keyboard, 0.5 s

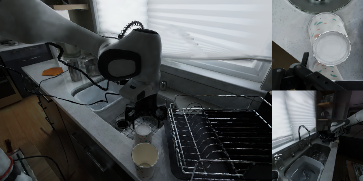R 26 409 381, 0 100 -4, 100 0 1, 88. Camera 537, -1 53 85, 100 3 0

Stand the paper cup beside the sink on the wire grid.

> w1
